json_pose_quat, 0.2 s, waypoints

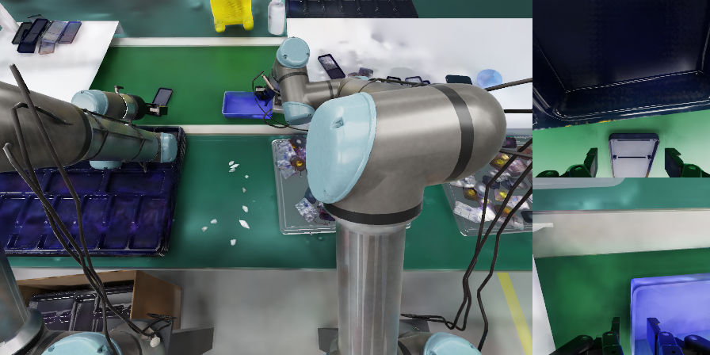R 743 -18 31, 34 16 -93, 1 99 17, 31. L 726 383 22, 64 -13 -76, 19 98 -1, 71. Camera 79 1 763, 46 0 -89, 0 -100 0
{"right": {"position": [0.743, -0.018, 0.031], "rotation": [0.173, 0.022, 0.981, 0.083], "gripper": 0.031}, "left": {"position": [0.726, 0.383, 0.022], "rotation": [0.348, 0.087, 0.933, -0.036], "gripper": 0.071}}

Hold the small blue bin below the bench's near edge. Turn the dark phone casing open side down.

{"right": {"position": [0.742, -0.016, 0.021], "rotation": [0.174, 0.029, 0.981, 0.081], "gripper": 0.032}, "left": {"position": [0.726, 0.385, 0.016], "rotation": [0.342, 0.085, 0.936, -0.032], "gripper": 0.072}}
